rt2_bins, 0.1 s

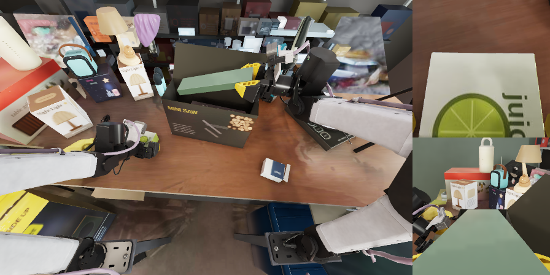R 427 -127 302, 27 96 1, 96 -27 2, 60. L 379 236 32, 68 -20 -71, -29 -96 0, 93. Camera 52 -4 562, 55 -4 -84, -4 -100 2

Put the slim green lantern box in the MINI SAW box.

0 128 128 126 128 128 128 108 128 128 128 128 128 128 1
